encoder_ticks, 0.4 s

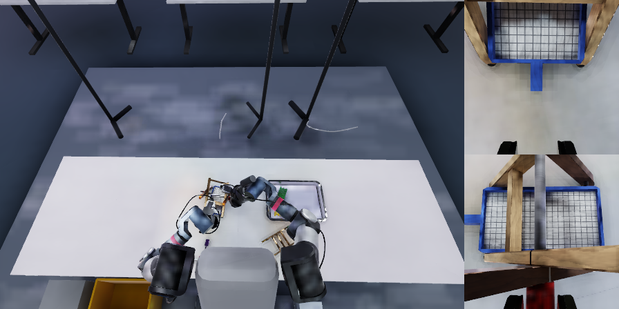R joints -61 -29 42 -84 -57 66 -115, 396 30 117, 12 49 -86, 97 -25 -1, 22. L joints -22 33 -27 -126 19 94 59, 275 154 88, 24 -7 -97, -25 -97 0, 25. Camera -103 4 1400, 53 2 -85, 2 -100 -1
1356,1719,2527,1091,1398,2794,739,22,1802,2419,1741,619,2262,3115,2718,25

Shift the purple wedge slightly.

1356,1719,2527,1091,1398,2794,739,0,1786,2441,1714,611,2290,3120,2683,26
